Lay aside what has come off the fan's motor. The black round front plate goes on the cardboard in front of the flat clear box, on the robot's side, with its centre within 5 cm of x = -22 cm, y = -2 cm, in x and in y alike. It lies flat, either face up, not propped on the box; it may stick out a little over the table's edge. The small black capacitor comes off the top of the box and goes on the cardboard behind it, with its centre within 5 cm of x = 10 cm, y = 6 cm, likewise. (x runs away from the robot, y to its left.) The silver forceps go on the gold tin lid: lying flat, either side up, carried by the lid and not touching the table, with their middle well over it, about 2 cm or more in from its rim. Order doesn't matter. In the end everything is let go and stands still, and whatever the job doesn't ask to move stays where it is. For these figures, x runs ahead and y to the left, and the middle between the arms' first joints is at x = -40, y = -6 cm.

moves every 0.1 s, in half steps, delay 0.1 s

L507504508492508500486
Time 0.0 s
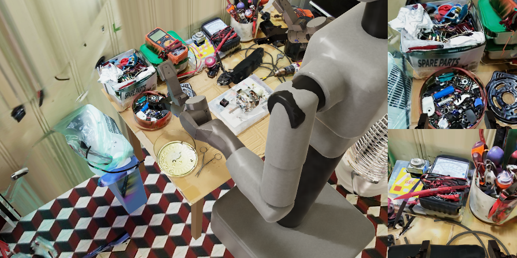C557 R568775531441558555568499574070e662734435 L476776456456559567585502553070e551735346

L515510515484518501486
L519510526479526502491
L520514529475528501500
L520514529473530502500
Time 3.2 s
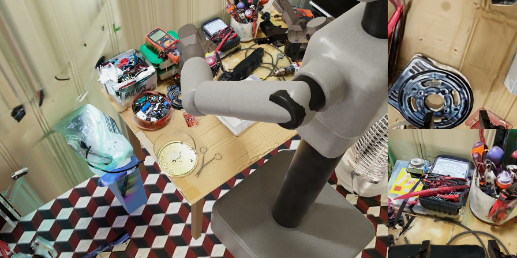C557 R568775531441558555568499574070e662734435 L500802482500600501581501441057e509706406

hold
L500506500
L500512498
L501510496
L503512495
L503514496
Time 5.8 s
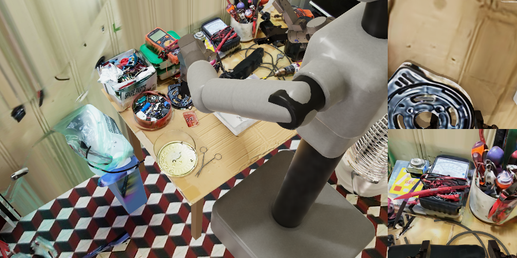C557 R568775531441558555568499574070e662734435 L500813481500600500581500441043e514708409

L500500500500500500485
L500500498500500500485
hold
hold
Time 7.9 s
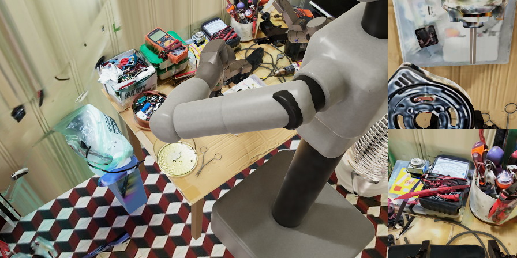C557 R568775531441558555568499574070e662734435 L522790452500600500561500421043e492701380

L550494449502520500490
L553498450500520500490
L559500451500518500490
L557500455500518500490
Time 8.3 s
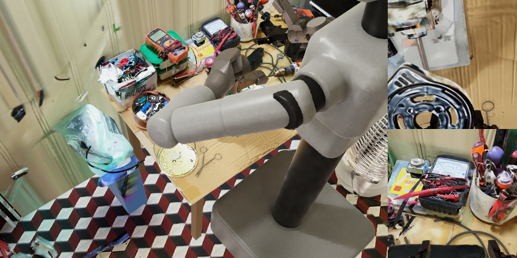C557 R568775531441558555568499574070e662734435 L532789442500600500550500413043e490700376

L560502456500520498490
L564504460500520500490
L564504460498518500490
L567510463500518498490
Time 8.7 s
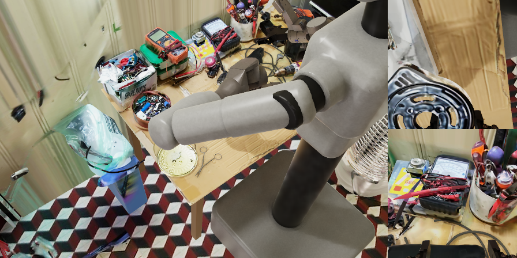C557 R568775531441558555568499574070e662734435 L545790432500600500537500407043e492702377

L565516465500518500490
L567518463498518500490
L559532472500510498490
L555546471
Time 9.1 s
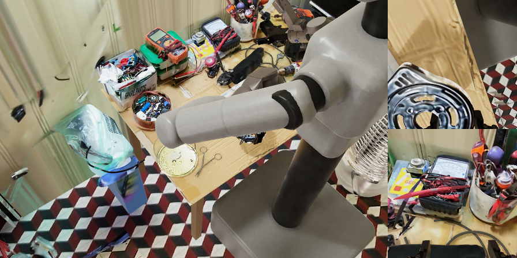C557 R568775531441558555568499574070e662734435 L556793427499600501527501404043e495706378

L547550469
L531530480
L514530491
L504534501
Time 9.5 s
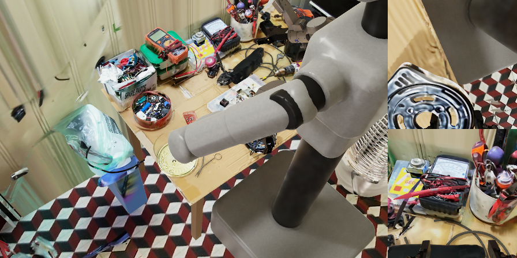C557 R568775531441558555568499574070e662734435 L563801423500600500527500404043e501715374

L502536498
L502530498
L502524500
L504520501
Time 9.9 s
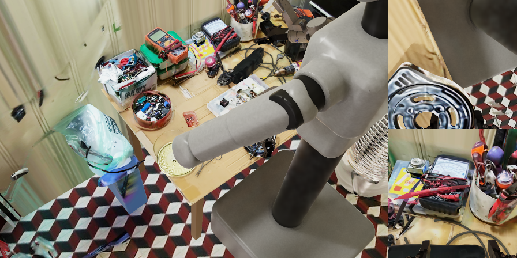C557 R568775531441558555568499574070e662734435 L564807422500600500527500404043e504718373

L502516502e517516485
L502516500e518516483
L503516496
L500514498
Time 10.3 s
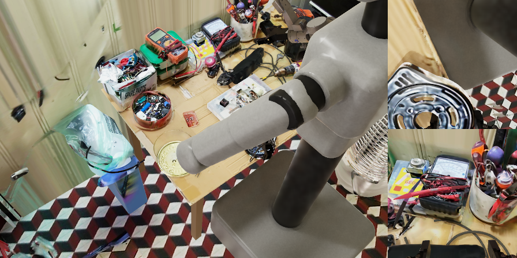C557 R568775531441558555568499574070e662734435 L564811422500600500527500404043e507720370

L500510502
L500506502500500500514
L499502504500500500512
L501500504500500500509
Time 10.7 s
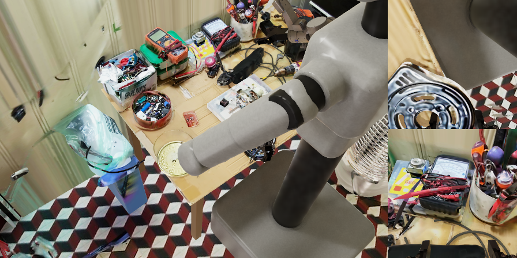C557 R568775531441558555568499574070e662734435 L564812422500600500527500404049e507721370

hold
Le506504493
Le506504493
hold
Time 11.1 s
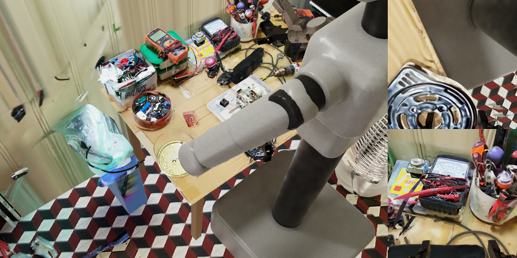C557 R568775531441558555568499574070e662734435 L564812423500600500527500404054e508721370

hold
hold
hold
hold
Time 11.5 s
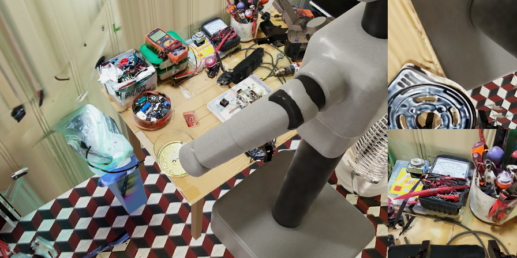C557 R568775531441558555568499574070e662734435 L564812422500600500527500404054e508722369

hold
hold
L500482500
L498464500
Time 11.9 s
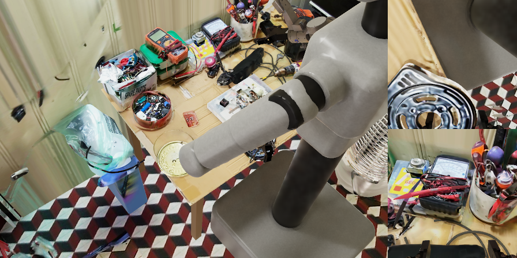C557 R568775531441558555568499574070e662734435 L564812422500600500527500404054e508721369

L484442501502492500500
L470432498502484500500
L449454498502474500491
L435480497502466500491
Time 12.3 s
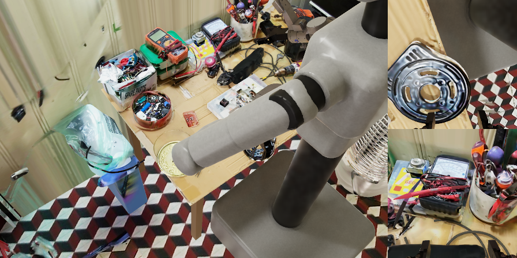C557 R568775531441558555568499574070e662734435 L560802421500600500535500406052e504718367

L429500487500462500494
L432504486500462498500
L429506487500462500490
L429506487500464500490
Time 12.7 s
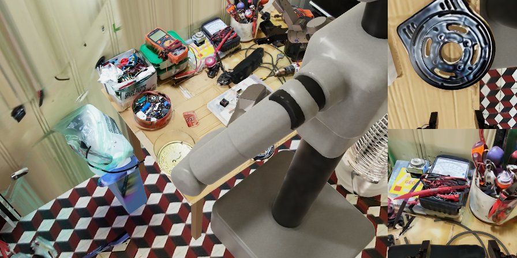C557 R568775531441558555568499574070e662734435 L544801420500600500560500420042e504717352

L430508485500464500494
L427508487500462500500
L431508488500464500500
L437506489500468502500
